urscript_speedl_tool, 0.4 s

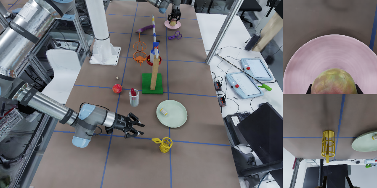R 16 761 297, 84 54 -7, 8 0 100, 40. L 395 960 1707, 0 100 0, -100 0 -10, 76. Camera 996, 1 82 57, 100 -2 0

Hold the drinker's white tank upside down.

speedl(in_tool([0.000, 0.000, 0.000, 0.00, 0.00, 0.00]), a=5) # right
rq_move(139) # right
speedl(in_tool([0.000, 0.002, -0.030, 0.00, 0.00, 0.00]), a=5) # left
rq_move(0) # left
